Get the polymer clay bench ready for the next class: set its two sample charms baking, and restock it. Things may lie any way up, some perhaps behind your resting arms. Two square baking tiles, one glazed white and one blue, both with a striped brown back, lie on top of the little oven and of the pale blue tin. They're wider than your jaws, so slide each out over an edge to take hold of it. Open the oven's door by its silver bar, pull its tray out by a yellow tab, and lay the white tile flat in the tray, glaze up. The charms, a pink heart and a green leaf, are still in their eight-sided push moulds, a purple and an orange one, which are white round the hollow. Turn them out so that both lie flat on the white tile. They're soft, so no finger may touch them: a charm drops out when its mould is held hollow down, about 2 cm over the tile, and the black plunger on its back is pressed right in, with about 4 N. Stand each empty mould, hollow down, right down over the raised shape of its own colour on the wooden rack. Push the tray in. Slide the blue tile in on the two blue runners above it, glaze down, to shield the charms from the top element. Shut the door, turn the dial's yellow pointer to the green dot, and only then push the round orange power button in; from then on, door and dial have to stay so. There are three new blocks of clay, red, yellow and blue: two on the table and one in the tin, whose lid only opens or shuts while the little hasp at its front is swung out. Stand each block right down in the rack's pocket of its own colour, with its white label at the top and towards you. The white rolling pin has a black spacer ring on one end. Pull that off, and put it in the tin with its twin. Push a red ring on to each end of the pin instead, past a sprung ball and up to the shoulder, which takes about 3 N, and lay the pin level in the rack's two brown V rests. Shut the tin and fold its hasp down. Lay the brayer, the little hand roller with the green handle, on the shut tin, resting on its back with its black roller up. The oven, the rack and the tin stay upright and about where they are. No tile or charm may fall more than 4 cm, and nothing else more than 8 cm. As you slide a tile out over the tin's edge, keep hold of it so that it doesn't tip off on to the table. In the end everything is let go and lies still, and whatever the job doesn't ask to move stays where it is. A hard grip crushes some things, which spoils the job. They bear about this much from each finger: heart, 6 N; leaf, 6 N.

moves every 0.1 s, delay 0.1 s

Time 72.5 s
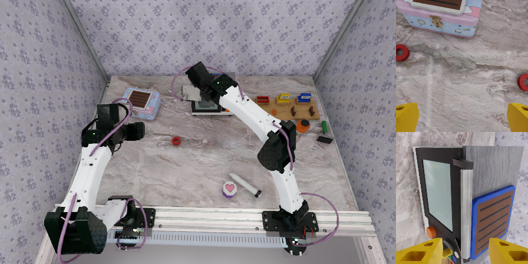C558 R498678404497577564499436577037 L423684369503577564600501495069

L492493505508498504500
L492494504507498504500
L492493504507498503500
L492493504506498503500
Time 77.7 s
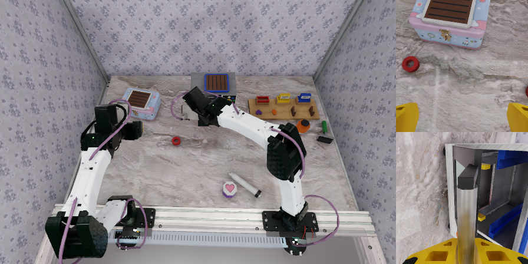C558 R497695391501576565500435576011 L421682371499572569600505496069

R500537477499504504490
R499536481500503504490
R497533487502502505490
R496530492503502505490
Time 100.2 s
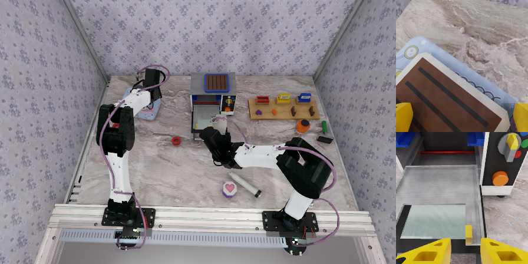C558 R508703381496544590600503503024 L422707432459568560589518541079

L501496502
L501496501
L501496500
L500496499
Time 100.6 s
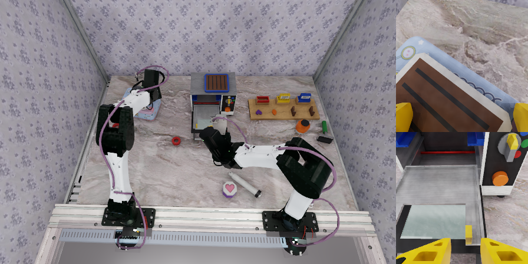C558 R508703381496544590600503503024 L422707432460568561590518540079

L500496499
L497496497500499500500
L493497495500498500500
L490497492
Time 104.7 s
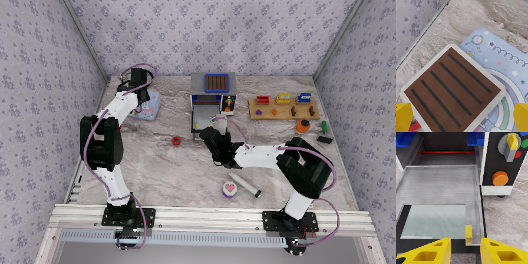C558 R508703381496544590600503503024 L411694415452570553585520549079

L508494507
L508493509503502499500
L507496508
L506500505
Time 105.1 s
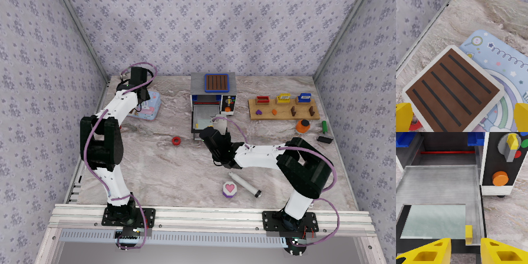C558 R508703381496544590600503503024 L412692416453570554585520549079

L504501504
L503501504
L502501504
L502502503
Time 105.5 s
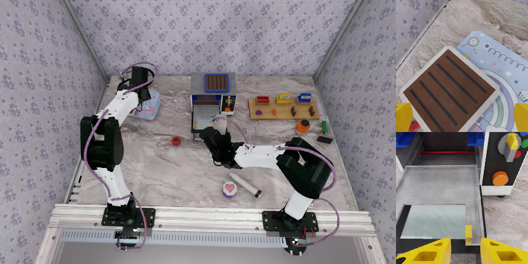C558 R508703381496544590600503503024 L413692416453569555585520548079

L501502503
L501502503
L501502503
L501502503
L501503502
L500503501
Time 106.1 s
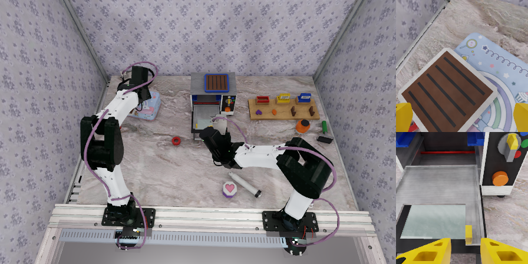C558 R508703381496544590600503503024 L413692417454569556586519548079

L500503500
L500503500
L500502500
hold
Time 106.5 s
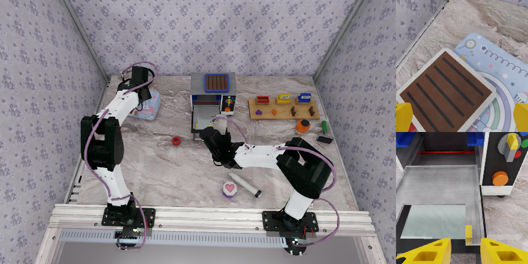C558 R508703381496544590600503503024 L413693417454569555586519548079

hold
hold
hold
L488501498500507502500
L476503496501514504500
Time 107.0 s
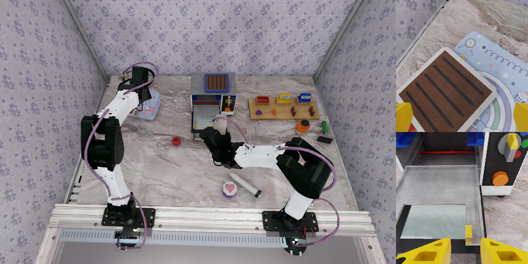C558 R508703381496544590600503503024 L414693418455569556586518547079

L469504492501520508494
L463496488504522510494
L470480492509524513494
L477473495512526515500
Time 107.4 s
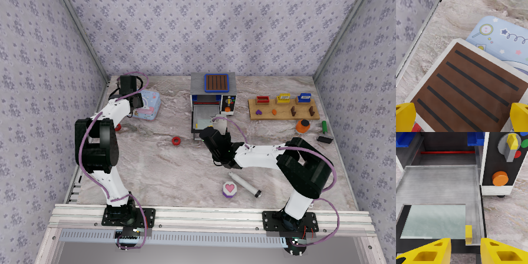C558 R508703381496544590600503503024 L402700414460569561592525532073

L481472494512526517500
L481475491512525518500
L483475488511523520494
L484474486512523521494
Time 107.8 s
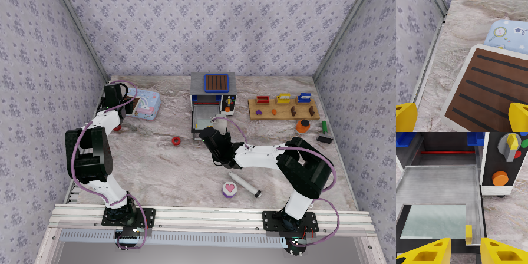C558 R508703381496544590600503503024 L394697410466558574592537512068

L488472485513522523495
L489471483513520524500
L491471482513519525500
L493471481513518525500
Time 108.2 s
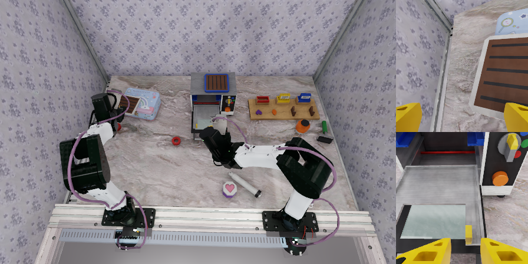C558 R508703381496544590600503503024 L390695405470548582586551501065

L495472481512517526500
L498474481512516527500
L501477483512515527494
L502479483511515526494
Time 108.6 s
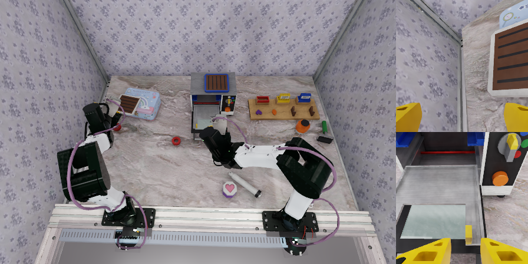C558 R508703381496544590600503503024 L388693399473536589573568494062

L503482486511515526494
L504482488511515526500
L506486492511516527500
L508492495510517527500
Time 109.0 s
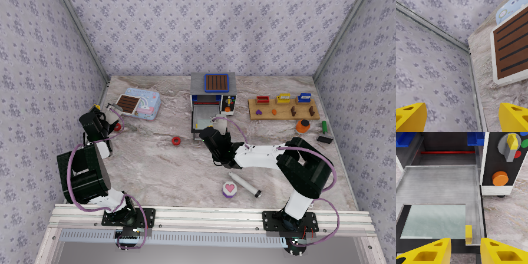C558 R508703381496544590600503503024 L389691396478524595556582492056

L509503500508518526495
L511510502507519525495
L514513504507519525495
L516514505508520525500
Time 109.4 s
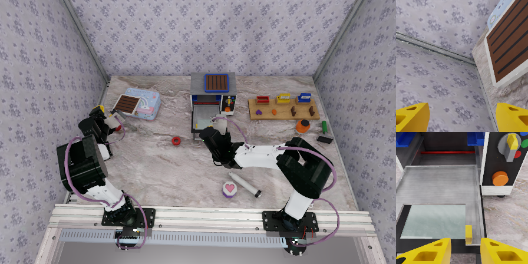C558 R508703381496544590600503503024 L391697398490517598536592488051

L517514503508519524500
L516511500508517521500
L514504498509514519500
L510496497508510514500
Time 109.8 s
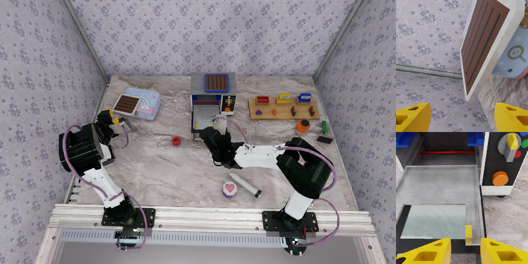C558 R508703381496544590600503503024 L396705400505512599516598487050

L508497496507508512494
L507499495506507511494
L506504495505506510500
L505505494504506509500
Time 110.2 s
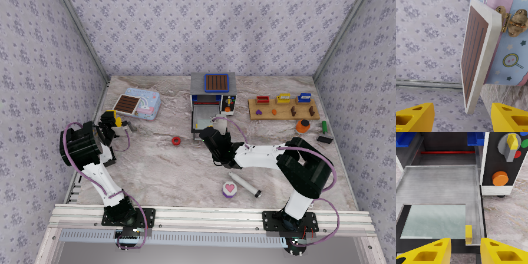C558 R508703381496544590600503503024 L398706400510509599508599490044

L505503494504506508500
L505502494504505508500
L505503495504505508500
L503502495503504506500
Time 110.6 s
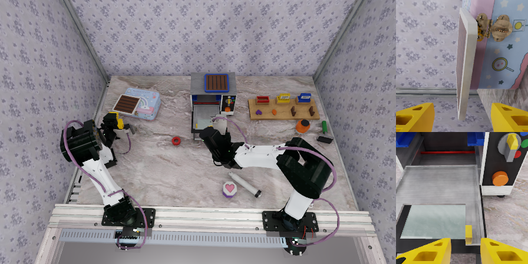C558 R508703381496544590600503503024 L400709399515507599502600493044

L502500495502503504500
L500497495502502503500
L499497495502501503500
L499497496
